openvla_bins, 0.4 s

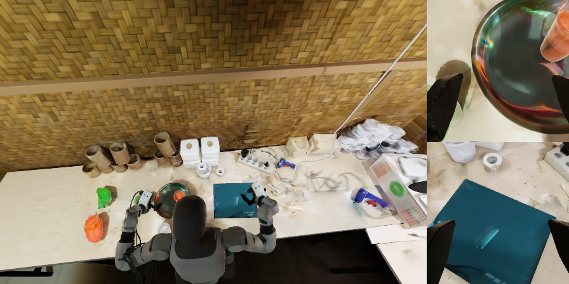R 188 263 928, -42 -16 90, 87 -35 34, 82. L -327 330 981, 35 -8 93, 89 35 -30, 81. Camera 1088, -1 -62 -79

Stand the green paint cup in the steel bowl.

128 128 128 128 128 128 255 110 133 126 127 118 115 255
